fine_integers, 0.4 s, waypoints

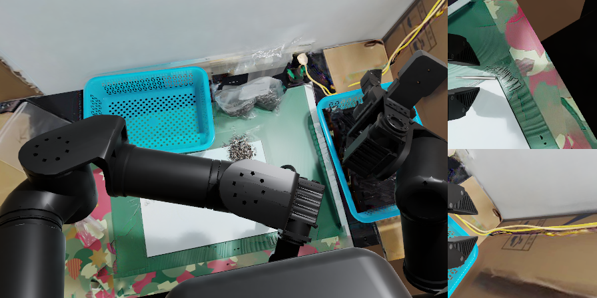R 395 -360 151, 63 -50 -60, -67 -74 -7, 31. L 182 -127 19, 7 -17 -98, 48 87 -12, 31. Camera 152 17 773, 26 -5 -97, -19 -98 0
39494,-35967,15093,24042,-9753,12506,3109,18186,-12719,1930,7508,29309,-2316,3114

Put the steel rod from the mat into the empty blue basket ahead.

39500,-36089,15295,23959,-9772,12561,3266,18185,-12700,1929,7528,29299,-2306,3134
